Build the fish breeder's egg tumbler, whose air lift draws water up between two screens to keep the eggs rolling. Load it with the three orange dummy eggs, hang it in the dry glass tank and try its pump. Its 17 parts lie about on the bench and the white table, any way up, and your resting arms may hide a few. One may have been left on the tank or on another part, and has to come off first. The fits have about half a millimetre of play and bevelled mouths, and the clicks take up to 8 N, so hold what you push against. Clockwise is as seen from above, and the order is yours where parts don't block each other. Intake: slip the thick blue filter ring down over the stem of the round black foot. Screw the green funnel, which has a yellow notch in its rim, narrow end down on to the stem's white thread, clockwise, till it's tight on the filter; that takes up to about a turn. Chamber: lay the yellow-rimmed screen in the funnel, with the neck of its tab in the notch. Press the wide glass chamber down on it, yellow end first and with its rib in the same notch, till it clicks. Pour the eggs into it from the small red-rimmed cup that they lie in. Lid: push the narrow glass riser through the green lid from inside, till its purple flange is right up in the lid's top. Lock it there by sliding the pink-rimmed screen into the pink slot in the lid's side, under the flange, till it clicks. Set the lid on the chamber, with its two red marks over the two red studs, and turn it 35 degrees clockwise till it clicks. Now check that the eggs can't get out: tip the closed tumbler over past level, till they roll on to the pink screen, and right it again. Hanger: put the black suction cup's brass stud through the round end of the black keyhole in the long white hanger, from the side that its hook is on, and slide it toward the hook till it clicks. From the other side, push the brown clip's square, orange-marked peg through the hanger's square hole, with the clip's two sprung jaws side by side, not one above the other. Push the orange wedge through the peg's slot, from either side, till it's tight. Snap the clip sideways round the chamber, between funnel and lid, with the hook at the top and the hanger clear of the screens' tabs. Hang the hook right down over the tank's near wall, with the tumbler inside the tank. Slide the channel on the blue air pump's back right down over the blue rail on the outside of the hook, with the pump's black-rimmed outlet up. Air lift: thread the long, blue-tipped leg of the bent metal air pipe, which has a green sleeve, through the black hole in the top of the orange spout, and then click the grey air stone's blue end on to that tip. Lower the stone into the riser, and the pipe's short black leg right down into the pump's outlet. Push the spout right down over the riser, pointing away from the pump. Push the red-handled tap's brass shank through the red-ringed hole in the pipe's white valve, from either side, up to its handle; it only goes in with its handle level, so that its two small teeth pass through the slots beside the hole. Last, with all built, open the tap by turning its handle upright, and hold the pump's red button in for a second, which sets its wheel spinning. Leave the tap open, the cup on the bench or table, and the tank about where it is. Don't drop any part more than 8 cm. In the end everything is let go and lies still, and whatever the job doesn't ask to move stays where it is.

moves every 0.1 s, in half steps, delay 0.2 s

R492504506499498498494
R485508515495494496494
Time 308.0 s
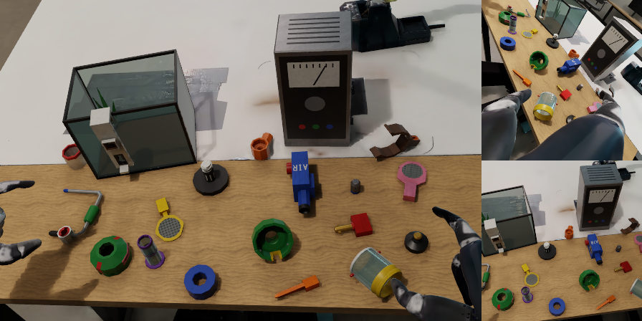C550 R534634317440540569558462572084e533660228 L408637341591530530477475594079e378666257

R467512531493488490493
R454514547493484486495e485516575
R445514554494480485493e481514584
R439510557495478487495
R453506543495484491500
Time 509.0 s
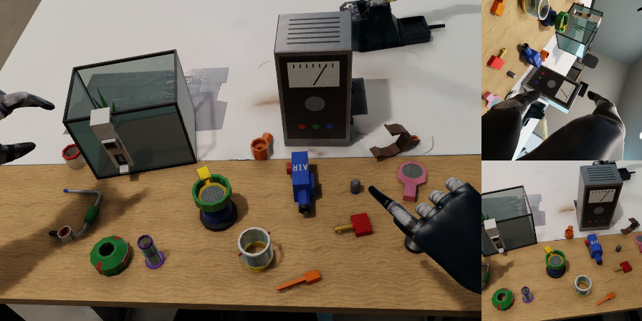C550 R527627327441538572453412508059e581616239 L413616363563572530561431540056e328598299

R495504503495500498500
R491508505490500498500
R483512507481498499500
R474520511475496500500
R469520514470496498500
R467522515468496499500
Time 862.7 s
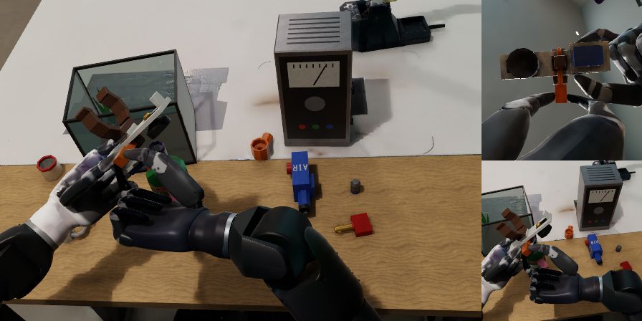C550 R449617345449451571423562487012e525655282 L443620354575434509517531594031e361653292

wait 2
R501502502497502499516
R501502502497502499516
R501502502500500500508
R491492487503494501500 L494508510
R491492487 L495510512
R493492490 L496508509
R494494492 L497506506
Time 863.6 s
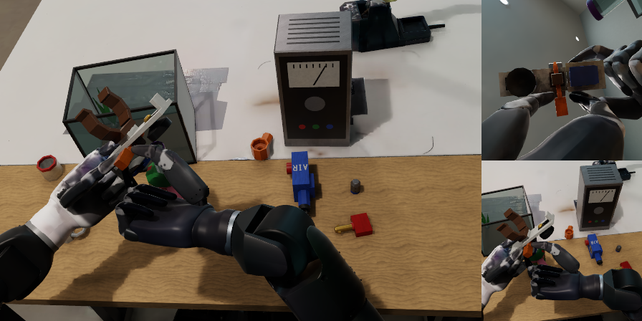C550 R451618348451454574423563488018e525655282 L443619352574433506519530594031e361653292

R495498494 L497504504
R497498495 L497504504
hold
hold
hold
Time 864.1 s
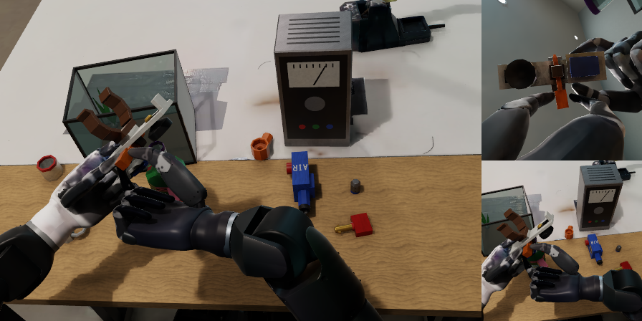C550 R450618346450454573423563487018e525655281 L443620353574434507518530593031e361653292

hold
R498498492
R496496484
R492494477497504504500
R486496473492510506500
R481498476487514514493
R477498483482518518493
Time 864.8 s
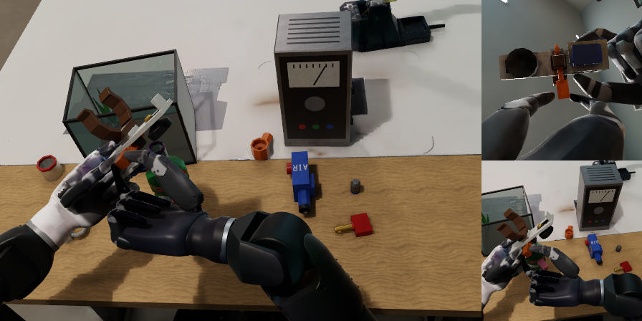C550 R449616343453454575422561489018e522656279 L443620353574434507518530593031e361653292

R482500491486514516493
R488498495493510513495
R498502505496506505500
R502504508
R504504512e487502498
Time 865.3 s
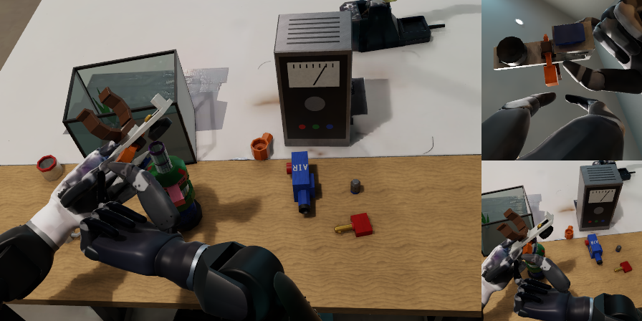C550 R445616340464456582416553491011e513661273 L443620353574434507518530594031e361653292

R504504512e487502498
R503504514498502501492
R505506518500502500492
R505504518
R505506518
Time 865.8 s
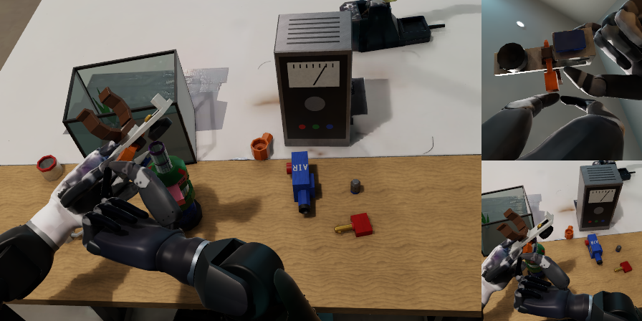C550 R445617342464456582416553491000e511661273 L443620353574434507518531594031e361653292

R505502509
R504500498
R504500495
R502500495
R500500491
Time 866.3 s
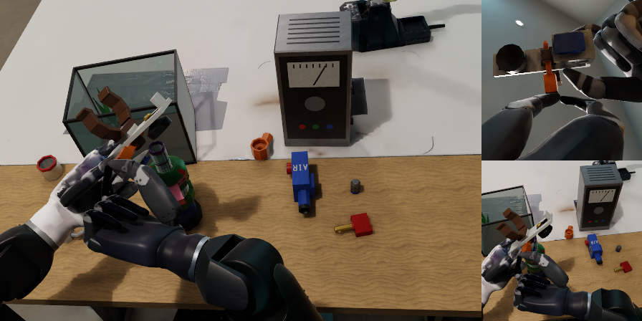C550 R445616343464456582415553491000e511661274 L443620354574434508518531594031e361653292

R501500493
hold
R501504502
R501504502
R501504502
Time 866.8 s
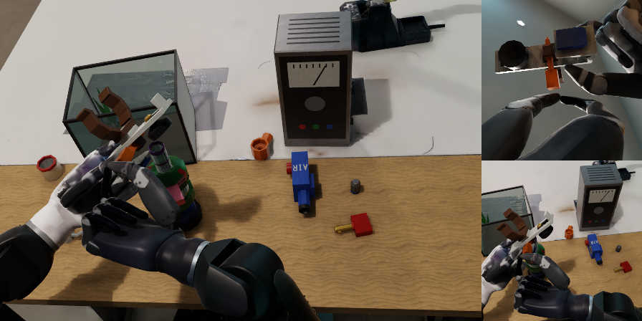C550 R445616342465456582415552492000e511661273 L443620353574434507518531594031e361653292

hold
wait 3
L504500507
L507502512
L498500522
L490494528
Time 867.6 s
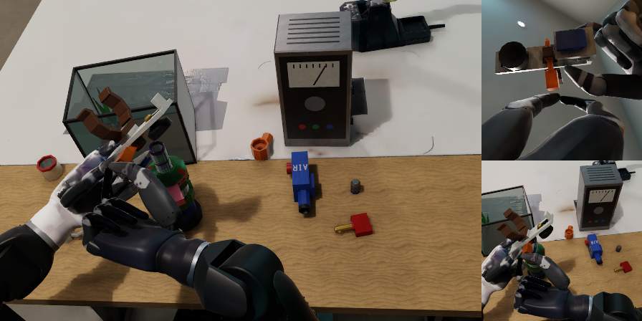C550 R445616342465456583415553492000e511661273 L443621354575434508517531593031e360652292

L460488528500498500490
L437486522
L448490514
L445494511497498504490
L436494507
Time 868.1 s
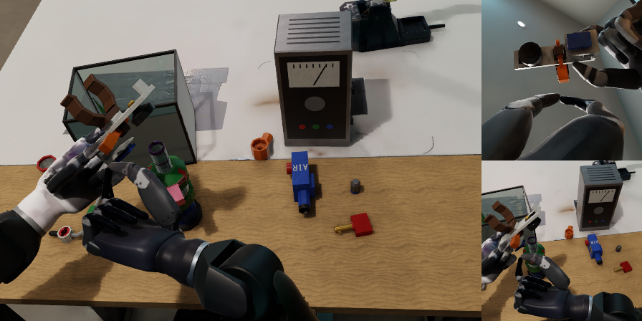C550 R445616342465456583415553492000e511661273 L436618359574433507518530594031e356649294

L429492508
L458498506
L464500505
L464496505
L460496505
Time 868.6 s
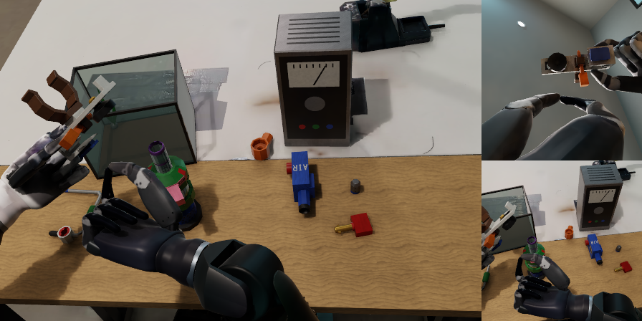C550 R445616342465456583415553492000e511661273 L424616360575434508518532593031e347642290

L465496507
L473498505
L480498504
L481498503502500499490
L481498503
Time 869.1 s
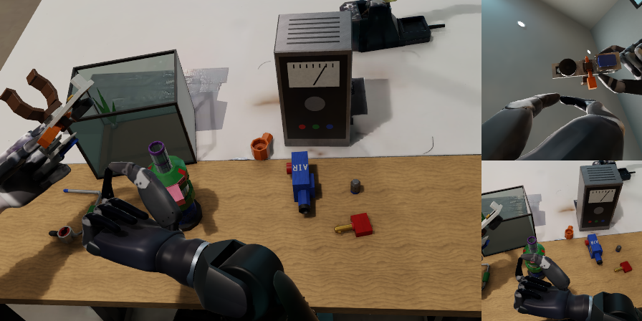C550 R445616342465456583415553492000e511661273 L417615361575434508518532593031e343639289

L480498504
L480498504
L486498503
L492500502
L496500500
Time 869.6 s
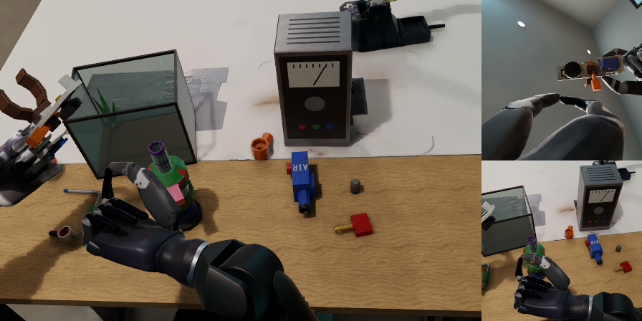C550 R445616342465456583415553492000e511661273 L414615362575434507518531593031e341637288

hold
L496498502
L496498502
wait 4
R499498494
R498496488
R500488487505506497514
R503484489509510495505
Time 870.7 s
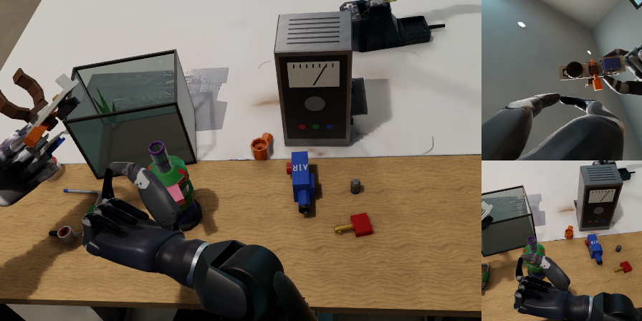C550 R445616341465456583415553493000e511661272 L413615362575434508518531593031e341637287

R510478506517516493500
R518476525523522492500
R520474534525526491506
R520472537526526489506
R517468532528522490505
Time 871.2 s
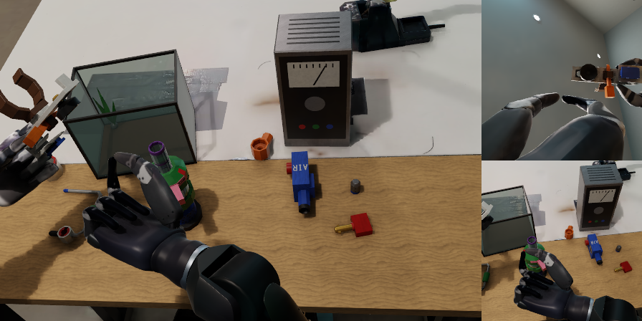C550 R450612345477446581420558516003e509661272 L413615362575434508518531593031e341637287

R516464526530522489505
R514464518530522489500
R509460509531520490500
R507458505533518489505
R509458504532518488505
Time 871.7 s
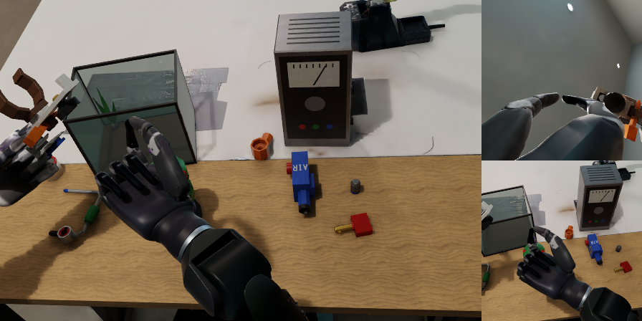C550 R455604351488428569433557548003e509660276 L413615362574434508518531593031e341637287

R507460501532518488500
R504460495533518489500
R498460488533516489500
R493462483532514488500
R494462480534512487505
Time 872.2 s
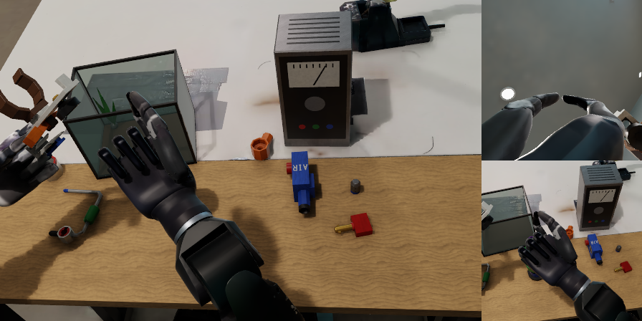C550 R457595351490412547450545574004e508658279 L413615362574434508518531593031e341637287

R493462479535514489505
R492464477535514489505
R491466475535512489500
R487470471535512486505
R482474466535512486500
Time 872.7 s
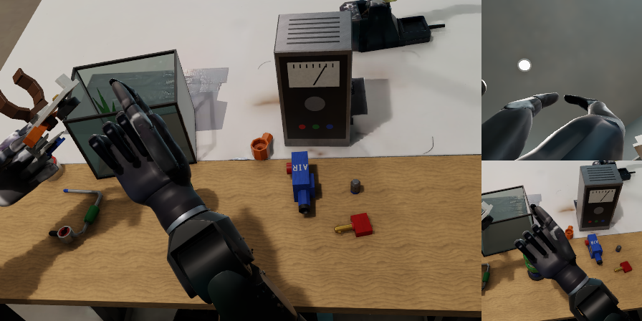C550 R456587346486404523463527589007e508657281 L413615362574434508518531593031e341637287

R480478463534510487500e491498505
R478480462534508487500e488498504
R478482462534508487505
R478484462534510487505
R474488459535510486505
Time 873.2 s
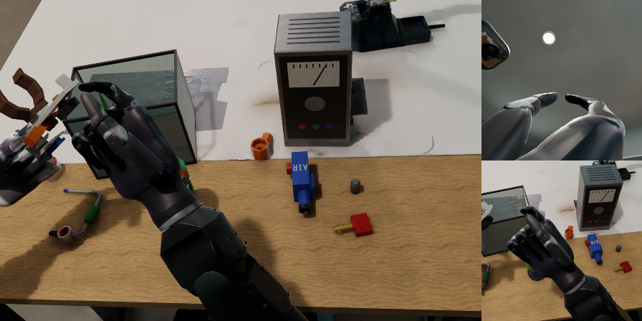C550 R452581337473404492475499597010e508656284 L413615362574434508518531593031e341637287

R470492457535508484500
R468500456534506482505
R467506454535506481500e489500501
R465510455535506481500e484502499
R470508459533506485500
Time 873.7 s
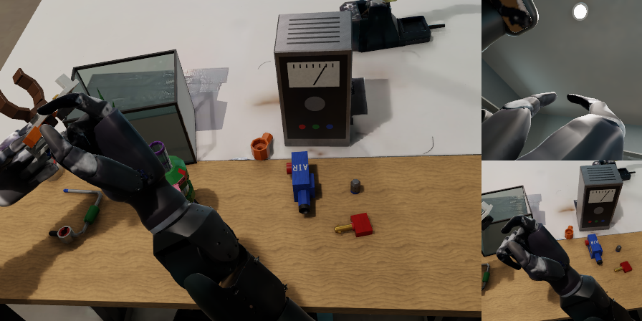C550 R446579326460414467481473594013e508655286 L413615362574434508518531593031e341637287

R468514460535506484505
R467518459535506481505
R463524461534504480505e493498504
R466532461534504480500e488500499
R468532469532506483505
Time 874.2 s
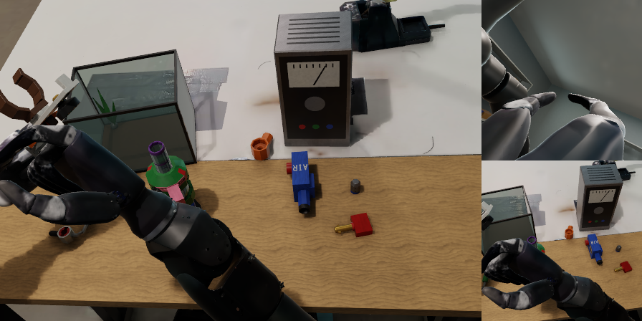C550 R436583314444439444478445581016e507654287 L413615362574434508518531593031e341637287

R468536469532506483500
R465540469533504481505
R466540466533504481500
R469544471534504478505e499496507
R472548476534504478500e499494507
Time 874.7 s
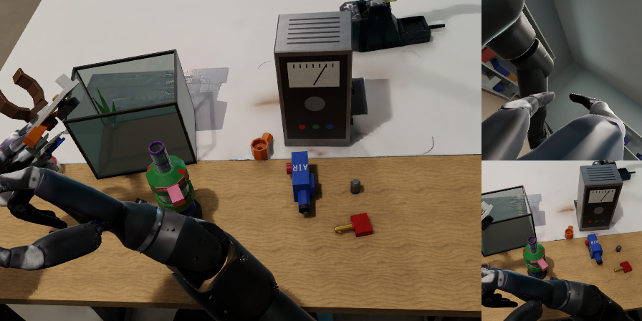C550 R429591307434464434473429565019e507653288 L413615362574434508518531593031e341637287

R474550484532506479500
R473556487532506479500
R475560486534506478505
R476560488533506476505
R478558493533504476505
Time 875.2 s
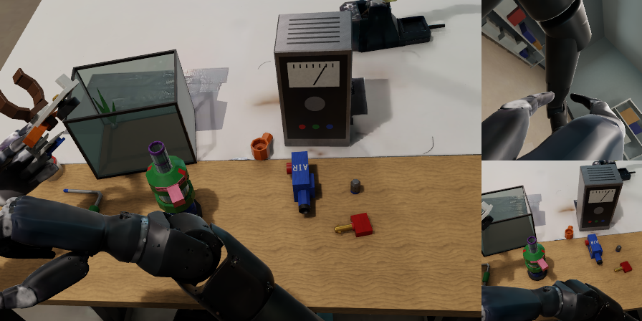C550 R421606301426501433460419542021e508651291 L413615362574434508518531593031e341637287

R482560496533504476500e523476531
R484562504533506476505e529472534
R490564512532508474500
R493562517533508476505
R492562520533508476500e525468534
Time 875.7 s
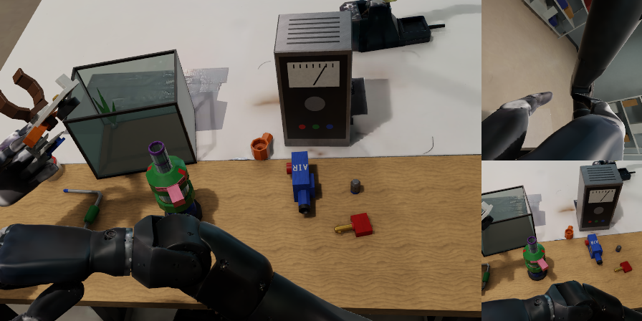C550 R416619300426532441446419523024e511648295 L413615362574434508518531593031e341637287

R494562519532508474505e528460540
R497564524533510473500
R499534516519506485500
R501526515516504487500e518466529
R503532523519508485500e521458536
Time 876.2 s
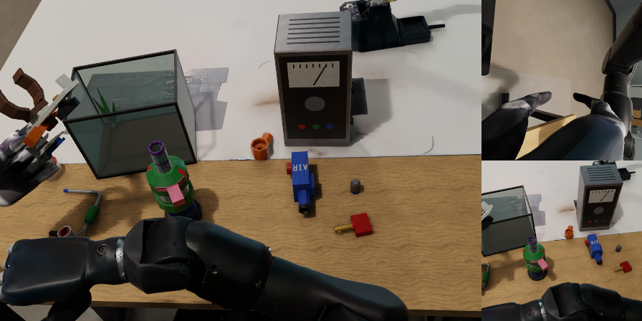C550 R414635303432561459431428507027e515642302 L413615362574434508518531593031e341637287

R507532526523506483500
R504516516513504491500
R503510514510504493505
R504514516510504493505e510468524
R504514516510504493500e512464527
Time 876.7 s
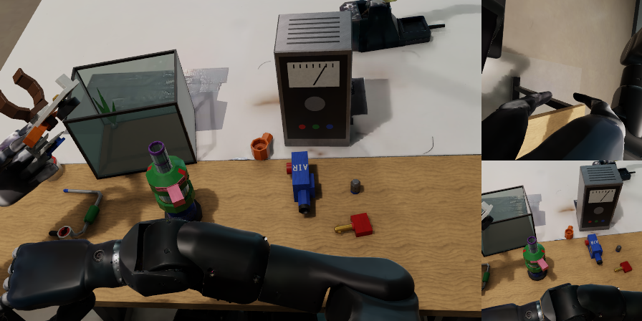C550 R414641307437572471425434501028e518636306 L413615362574434508518531593031e341637287

R507510517511504492500
R504508516511504494500
R503508514509502495500
R503510514508504494500e505478513
R504508512506504495500e504478516
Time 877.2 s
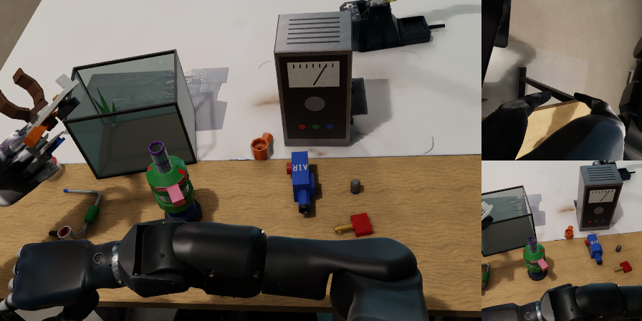C550 R414644309440577478422438498029e519632309 L413615362574434508518531593031e341637287

R503502510505502497500
R501498506
R501498506
R501498506
R500498504
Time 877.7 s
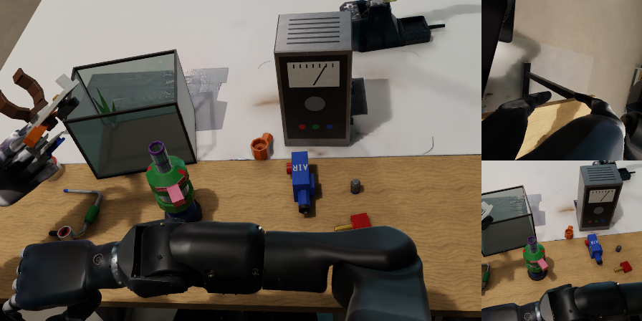C550 R415646310442579481420440498029e519630311 L413615362574434508518531593031e341637287

R500498504
R502498504
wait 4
R504520516513504491500
R507540535526508482500
R512544541528512476505
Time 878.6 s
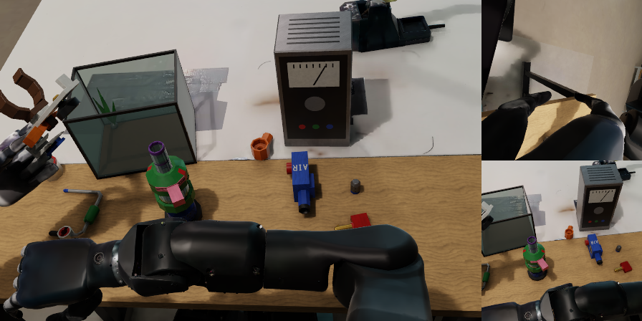C550 R415646311442580483419441497029e519629311 L413615362574434508518531593031e341637287

R513540543528512476505
R516530544529512478500
R520524546532512479500
R523518549532514479500
R523518549530514480500
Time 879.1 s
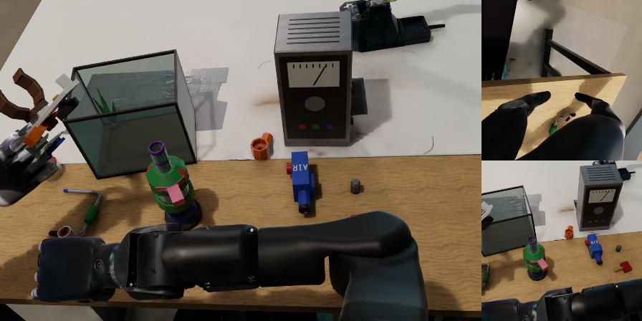C550 R419656324460591515408461494031e518626313 L413615362574434508518531593031e341637287

R522514547530514480500
R522514547530514480500
R524506546529514482500
R526498545529514482500
R530490545531516481500e492506497
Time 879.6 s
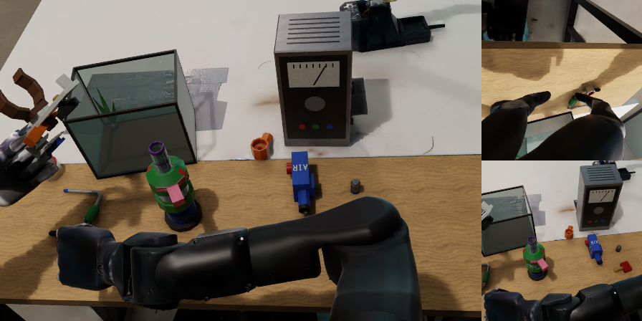C550 R425660336480587544402478498031e516623315 L413615362574434508518531593031e341637287

R530484543532516483500e493512495
R529484539528518485500
R531488538528516485500
R529482534529516487500
R532474535529518487500e493510495
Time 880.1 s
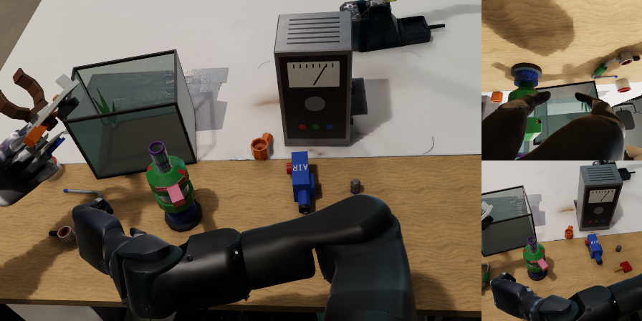C550 R433656348501572569401492509032e515623316 L413615362574434508518531593031e341637287

R531464529532518488500e492514493
R532464522530518489500
R530462514530518489500
R529456512533518489500
R527456513531516490500e494526485
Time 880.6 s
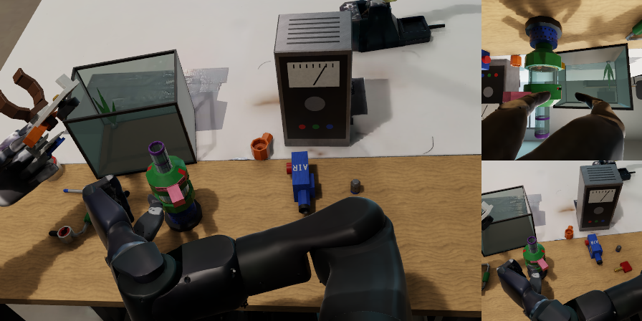C550 R442647356521548585403497525032e513624315 L413615362574434508518531593031e341637287

R525458514528516490500e499534480
R523480506516514496500
R514492501508508498500
R508498503504504498500
R504502500e500520487
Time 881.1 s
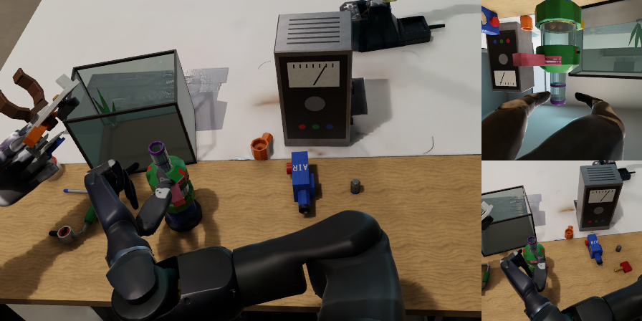C550 R447638358532526591406496535032e512627313 L413615362574434508518531593031e341637287

Re500520487
R504508498
R502506499
hold
hold
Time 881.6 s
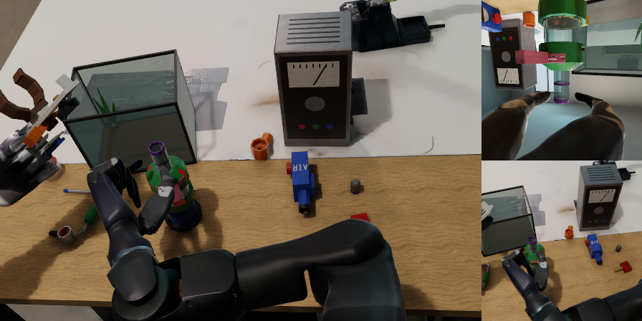C550 R448638359534525591407496536032e512629312 L413615362574434508518531593031e341637287

hold
hold
hold
R496498493
R495496487
R487502471496498502500e488534477
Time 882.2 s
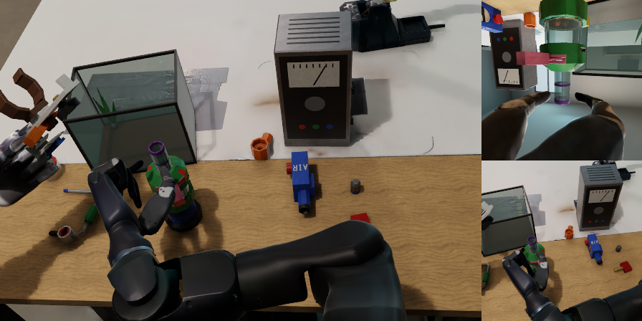C550 R448638358534526590407497536032e512630311 L413615362574434508518531593031e341637287

R480508458492496502500e485546467
R474534450480492504505
R470550448471488506505
R481534469482492505500
R482534471482490505500
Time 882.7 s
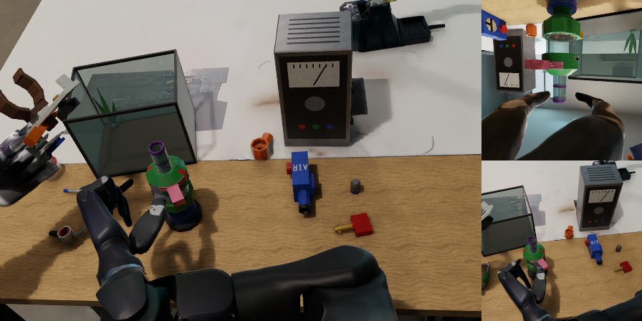C550 R444643349530536589405500532034e510636307 L413615362574434508518531593031e341637287

R476546463473486505500e500524479
R481538469478490505500e501520481
R482538466479490507500
R475544457472486508500
R482534466479490507500
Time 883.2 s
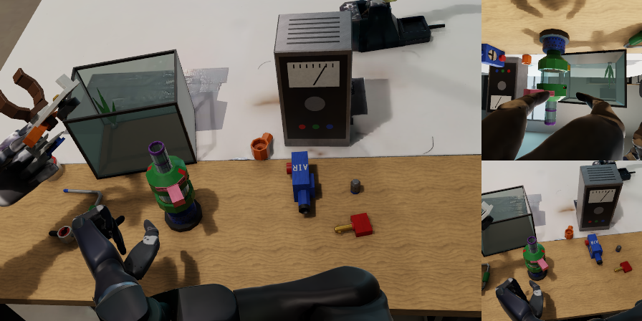C550 R439650343521550584403501523034e510640304 L413615362574434508518531593031e341637287

R481530465478490509500
R476538454473488512500
R484528465480492508500e504500500
R485526463478492509505e505498502
R478528453474486511505
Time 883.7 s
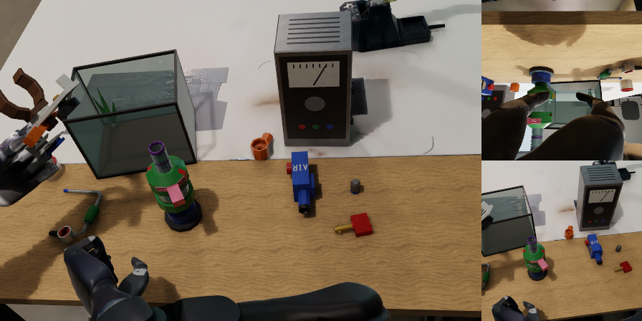C550 R433659332507570571401497512034e511643300 L413615362574434508518531593031e341637287

R473526444470484516500
R474526442468486517500
R475520443469488519500
R475518443469490519500
R476512442470490520500
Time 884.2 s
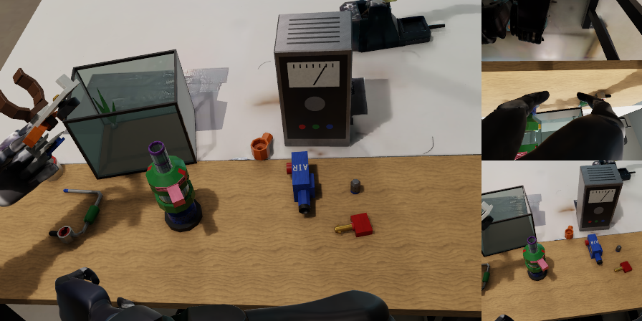C550 R427665319488585552401486500036e512646298 L413615362574434508518531593031e341637287

R476506442468490521500
R479500443468490521505
R478496446471492522505
R479490448469494523500
R480486449469494523500
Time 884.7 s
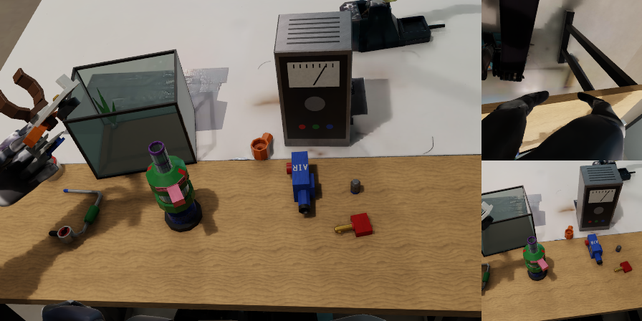C550 R421665305468591526405468496038e514650292 L413615362574434508518531593031e341637287

R482480453470494525500
R483478455470494525500
R487474462471496527500
R488468464471496527500
R492466468471498527505
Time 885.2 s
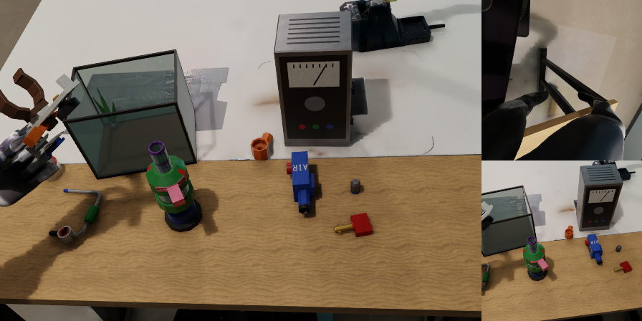C550 R416660294449586502414449499038e515654287 L413615362574434508518531593031e341637287

R493462470471498527505
R496462475471498527500
R496460480471500527500
R500458487473502526500
R503456489474500527500
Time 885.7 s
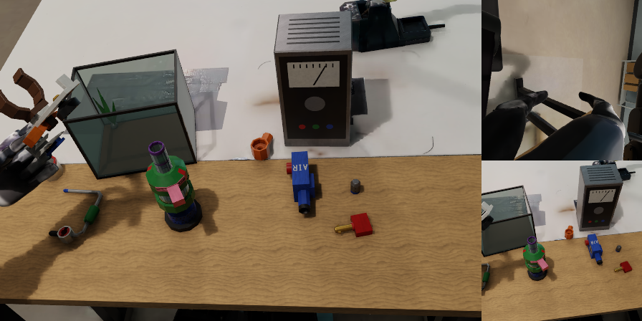C550 R414649286428566478430430514040e517657279 L413615362574434508518531593031e341637287

R505454493474500527500
R507458496473502526500
R511456503474504527505
R514456509474506527505e510506481
R516456514473506526500e511504483
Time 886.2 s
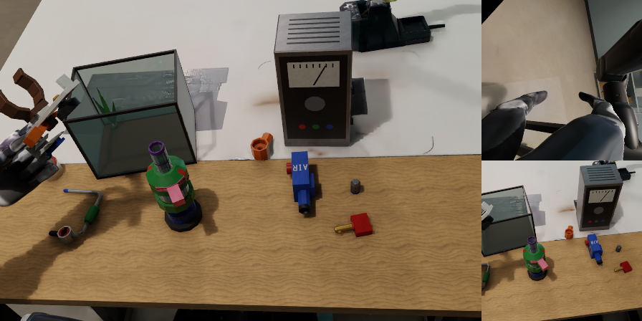C550 R415637285415540466450419531041e518660273 L413615362574434508518531593031e341637287

R520460517475506525500
R522460520474506527500
R524460524474506527500
R527464531473508526500
R531466533473508526500
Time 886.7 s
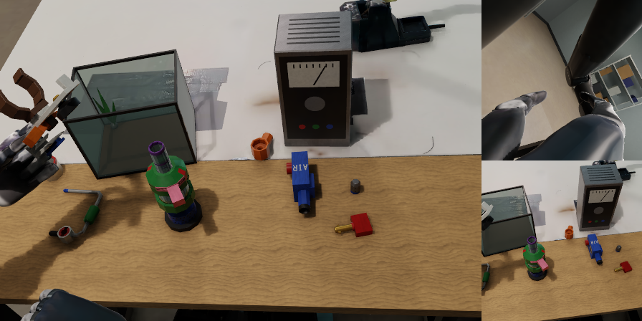C550 R420625289407509464472419552042e519662267 L413615362574434508518531593031e341637287

R534468534473510526505e509504482
R536470538473510526505e508502485
R538478541472510524500
R540480547473512526500
R543484547473512526500
